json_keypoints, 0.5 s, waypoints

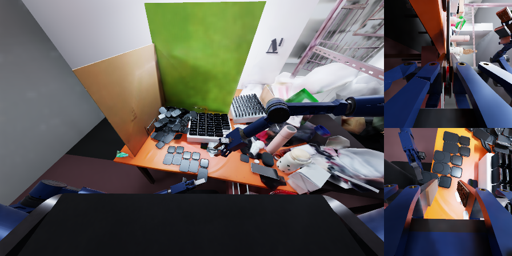R 334 -133 160, 8 50 -86, 100 -4 6, 37. L 223 -58 6, 31 -95 0, 0 0 100, 3. Base. Camera 21 -1 682, 68 1 -73, 1 -100 0
{"right": {"points": [324.8, -192.9, 263.5, 305.3, -131.8, 158.2, 362.2, -134.2, 161.7]}, "left": {"points": [185.2, 56.2, 5.6, 222.9, -57.7, 17.7, 222.9, -57.8, -5.6]}, "base": [0.0, 0.0, 0.000]}

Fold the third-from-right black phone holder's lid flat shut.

{"right": {"points": [329.3, -190.3, 279.6, 305.3, -126.1, 176.9, 363.2, -126.0, 179.8]}, "left": {"points": [185.4, 56.4, 5.7, 222.9, -57.5, 16.2, 222.9, -57.6, -3.8]}}
